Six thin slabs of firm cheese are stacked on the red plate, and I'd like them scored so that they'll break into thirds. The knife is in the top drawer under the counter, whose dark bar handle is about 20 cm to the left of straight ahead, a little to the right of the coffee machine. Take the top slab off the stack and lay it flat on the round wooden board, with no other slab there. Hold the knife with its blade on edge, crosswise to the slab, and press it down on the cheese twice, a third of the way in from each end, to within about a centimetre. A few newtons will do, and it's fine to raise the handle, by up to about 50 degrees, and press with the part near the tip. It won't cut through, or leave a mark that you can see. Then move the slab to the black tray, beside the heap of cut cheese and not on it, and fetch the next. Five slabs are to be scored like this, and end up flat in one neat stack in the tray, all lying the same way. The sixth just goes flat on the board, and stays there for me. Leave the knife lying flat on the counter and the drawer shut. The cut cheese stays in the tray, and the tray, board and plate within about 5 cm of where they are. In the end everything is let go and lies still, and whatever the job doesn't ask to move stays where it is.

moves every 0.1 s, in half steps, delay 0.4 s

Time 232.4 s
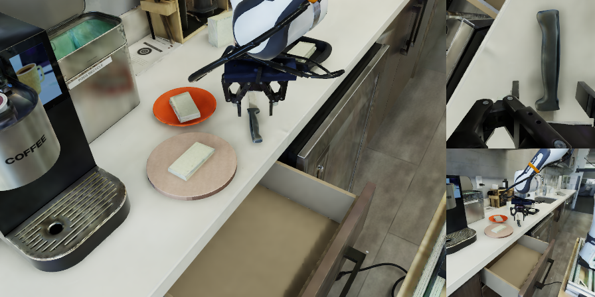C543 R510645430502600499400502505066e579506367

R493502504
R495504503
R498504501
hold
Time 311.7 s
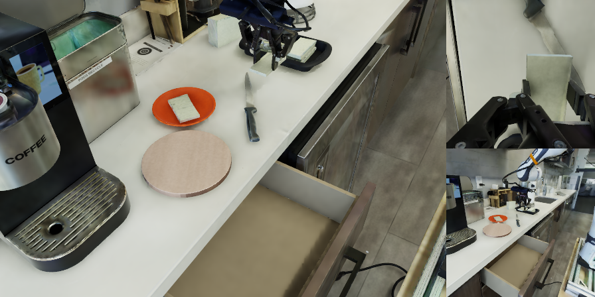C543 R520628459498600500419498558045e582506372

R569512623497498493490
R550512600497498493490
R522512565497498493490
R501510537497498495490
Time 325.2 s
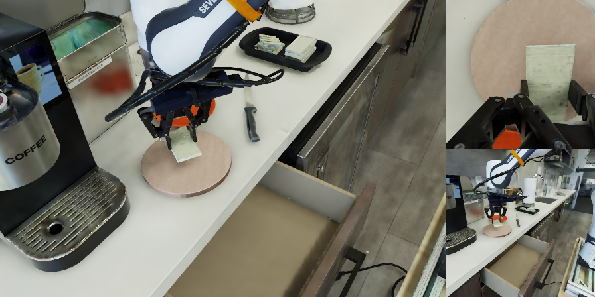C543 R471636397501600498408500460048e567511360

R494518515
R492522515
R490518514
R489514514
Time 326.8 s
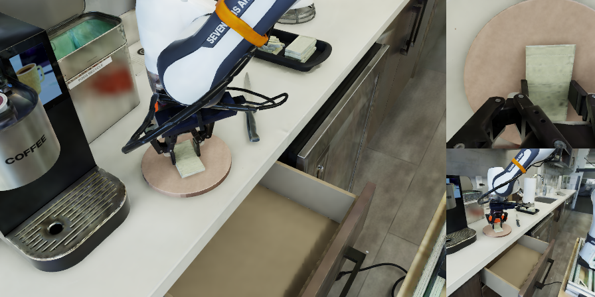C543 R472643396500600500408500461048e565512360

R504498499
R502498499
R502498499
R502498499
R502498499498500500517
R502498499498500500517
R502496499498500500517
R503496497498500500512
R503474495
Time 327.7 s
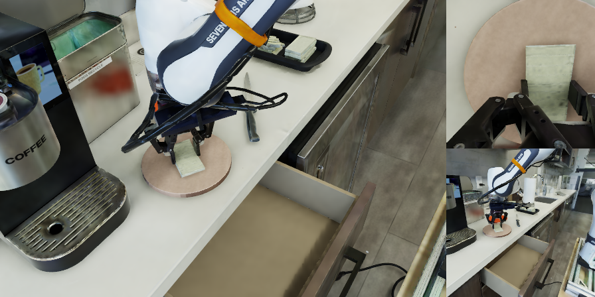C543 R472643397500600500408500461048e565512360

R506452493
R522412476
R539380458500498500500
R572388422502492500500
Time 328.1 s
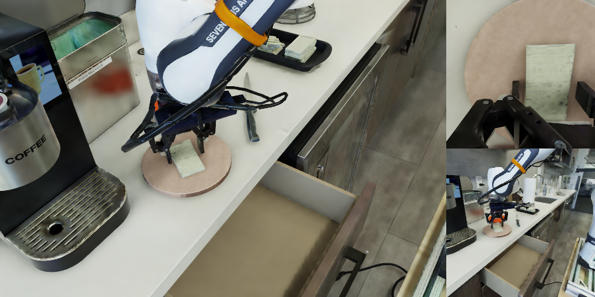C543 R472643397500600500408501461066e565512360

R602408391502484500500
R627450364500478502500
R642482353500474502500
R646502354502474500500
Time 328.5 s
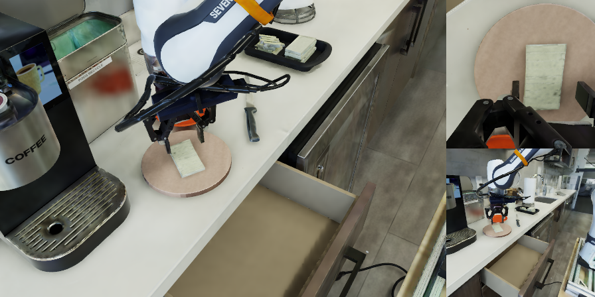C543 R474633395501600500408501460066e572508359

R643512357503472503500
R636518360505472503500
R631524363507472504500
R626530366510472500500
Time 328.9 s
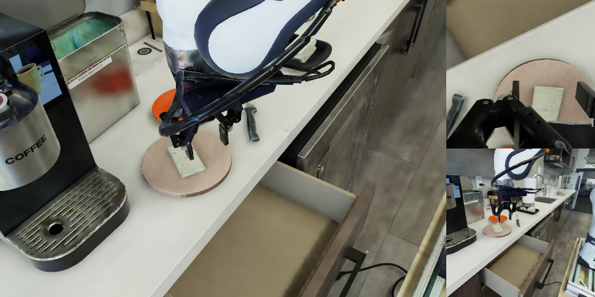C543 R488624377503600500413503450066e589501355

R622536367513472499500
R617542370515472495500
R615548371518472494500
R611560378518472492500
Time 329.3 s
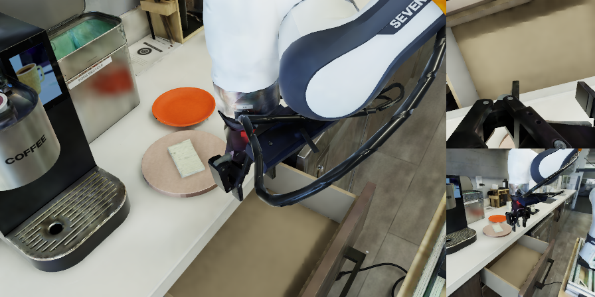C543 R508627357507600502422507438066e605498351

R610572384519474490500
R596600408517478490500
R582628425512482491500
R554660455505488495500
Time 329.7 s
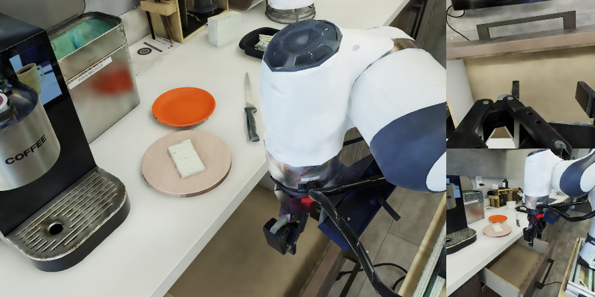C543 R525633337512599511433517428066e612498348

R537684476501494496500
R527692490
R522694493493502494500
R519664490491506494500
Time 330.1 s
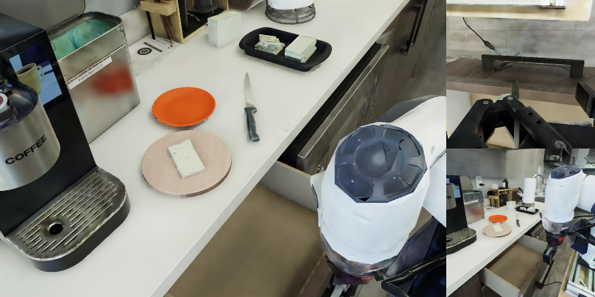C543 R540645324515596523443528423066e607499344

R511636486491506496500
R503590480492506498500
R499554477494502501500
R497526477494502501500
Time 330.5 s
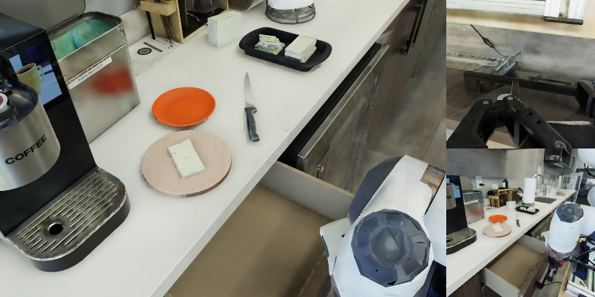C543 R545669325514595527446530422066e581504341

R497512479493500503500
R498506481493502503500
R500504482495502503500
R503504486
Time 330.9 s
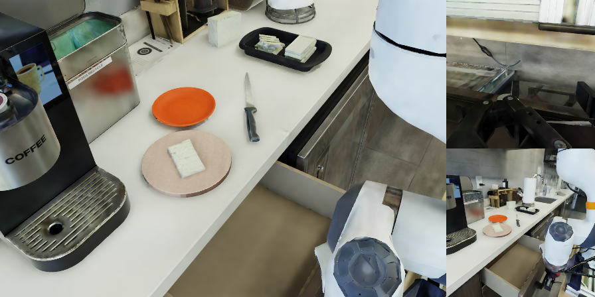C543 R546682326518595525445531422066e564513340

R504504491
R505504495
R504502499
hold
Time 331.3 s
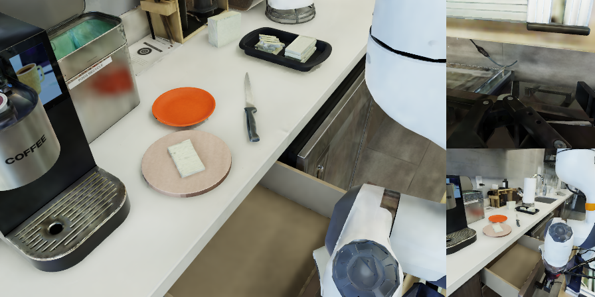C543 R545683324517596524444529422066e563513339

hold
R487498511
R472498522
R455498535
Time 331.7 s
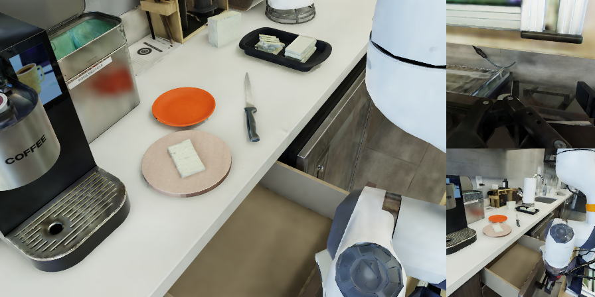C543 R545683323516596523444528422066e562514339

R441498541
R418500559503496505500
R400500573508496510500
R380500589511496515500
R368500596515498516500
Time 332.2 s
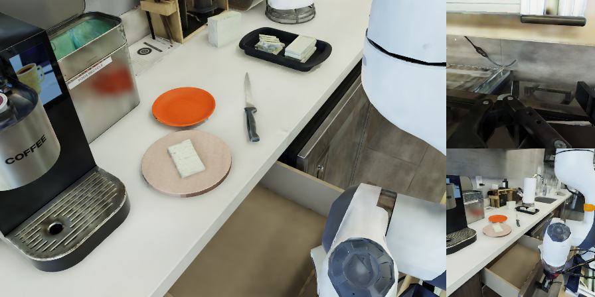C543 R542683325516596523443528423066e562514339

R366498598516500518500
R365500593516500518500
R367500592518500519500
R368500590518500519500
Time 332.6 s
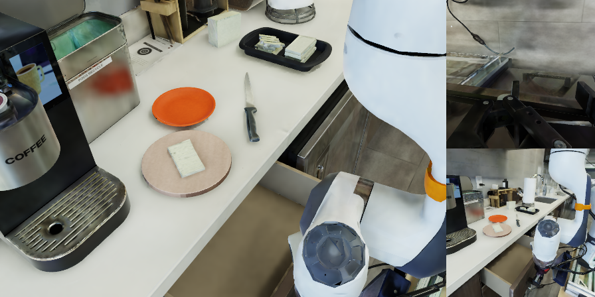C543 R532683333511596525443527423066e560515341

R380500581517500516500
R390500573513500513500
R412500557510500509500e474522514
R430500545507500506500e479518518
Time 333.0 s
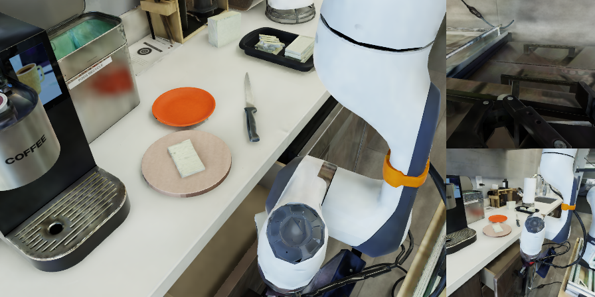C543 R515683346503595531440526424066e557517343

R444498536505500503500
R451498534
R461498526
R468498521
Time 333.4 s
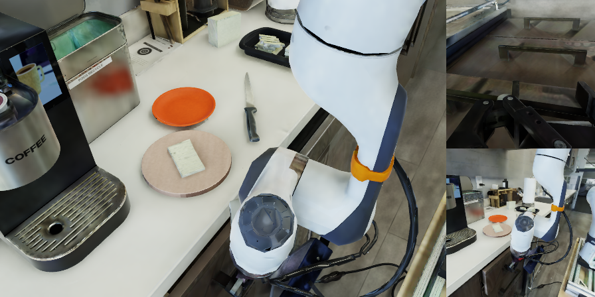C543 R502683354497594535439526425066e554520343

R475496517
R480496514
R485496513
R487496511
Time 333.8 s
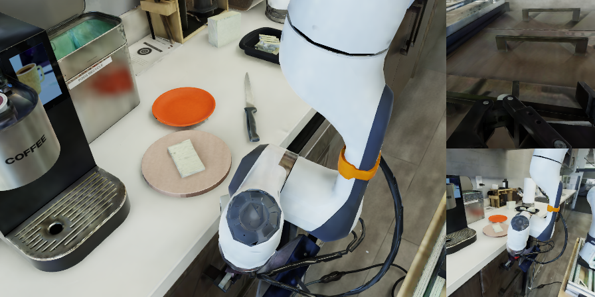C543 R498684357496593536437525427066e552522344

R492496506
R497496503
R500496502
R500496502
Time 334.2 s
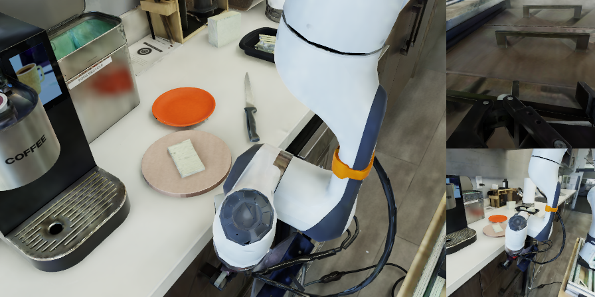C543 R496684358496593537438527426066e551522345

R500496502
R500496502
R500496502
R500496502
R500496502
R500496502
R500496502
R514486491500500500523
R532476479500500500523
R556444462496500499520
R581414445490500500511
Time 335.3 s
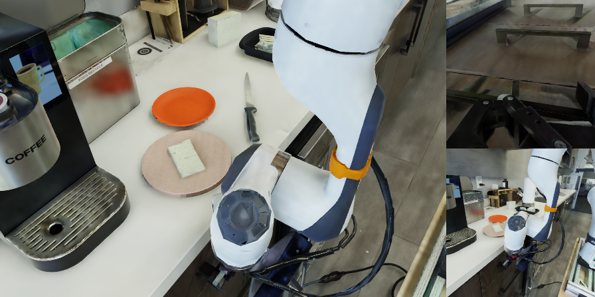C543 R495684359496593537438527426066e551522346

R584376448478500497500
R583348460468500495500
R573328478463498493500
R565320493460498495500
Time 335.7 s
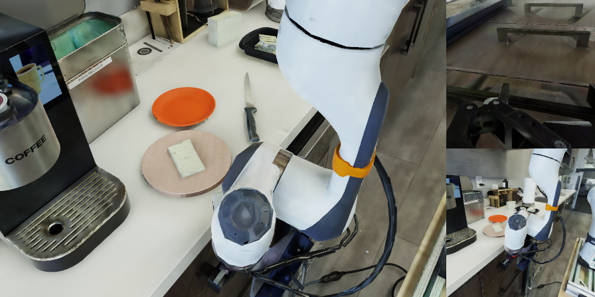C543 R496681358496593537439527425087e554520346

R563328494460496497500
R562340490462496497500
R557374487469496499500
R548406487476498498500
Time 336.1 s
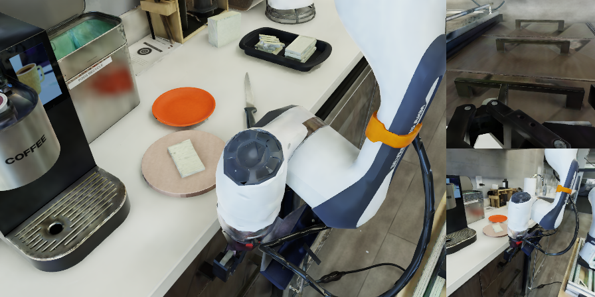C543 R500661353498597523440518422088e573507349

R539452491484500498500
R533486491490502498500
R527508490
R524516487
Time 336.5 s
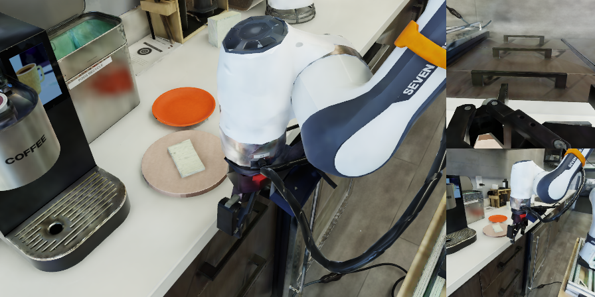C543 R504636353500600506442505419088e597499350

R521516489
R519514488
R514512491
R508508494
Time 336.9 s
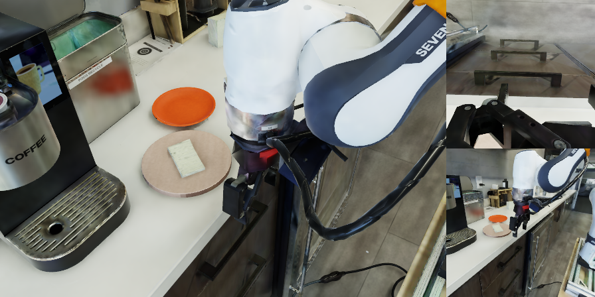C543 R506630353500600501443501418088e605498350

R501502496
hold
R494498499
R496498501
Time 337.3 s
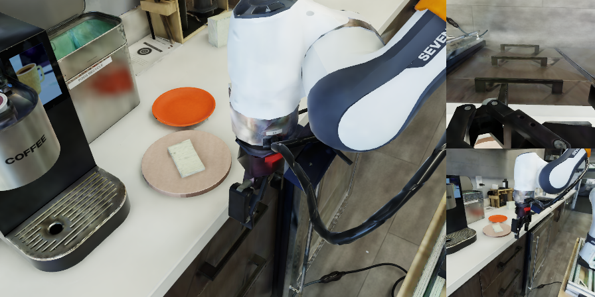C543 R509632352502600500443501418088e605498350

R496500499
hold
hold
hold
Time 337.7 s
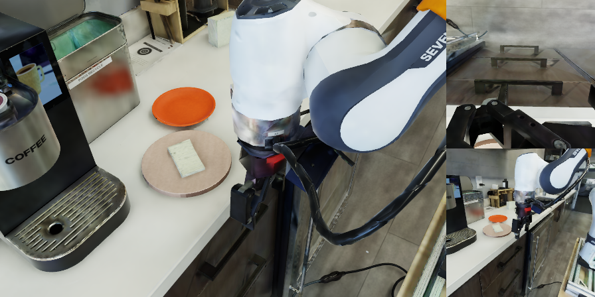C543 R509632352502600500442501418088e605498350

hold
hold
hold
hold
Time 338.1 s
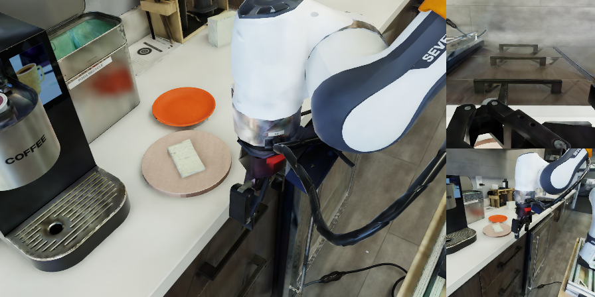C543 R508632352501600500442500419088e605498350

hold
hold
hold
hold
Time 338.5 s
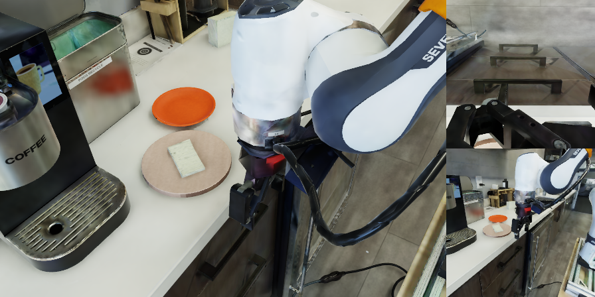C543 R508632351501600500442500419088e605498350

hold
hold
hold
hold
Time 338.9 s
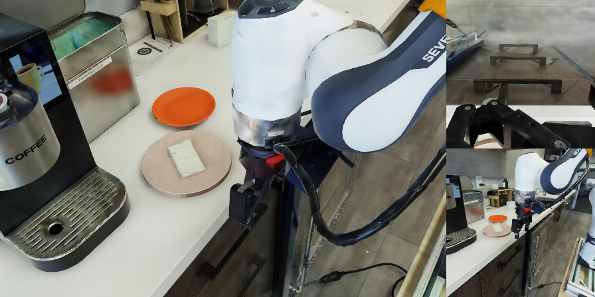C543 R508632351501600500442500419088e605498350

done
